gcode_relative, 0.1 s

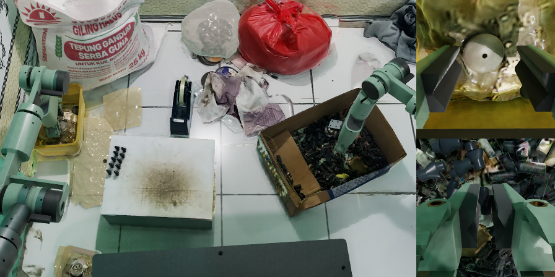R 527 -390 54, -2 -2 -100, 88 -47 -1, 10. L 652 449 58, 12 7 -99, 99 -4 11, 45. Camera 13 37 1355, 40 -2 -92, -6 -100 0

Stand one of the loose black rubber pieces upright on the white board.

T1 G91 G1 X-0.2 Y-0.7 Z-0.1 A-0.4 B0.5 C0.0 S5.4
T2 G91 G1 X0.0 Y0.0 Z0.0 A0.0 B0.0 C0.0 S46.4
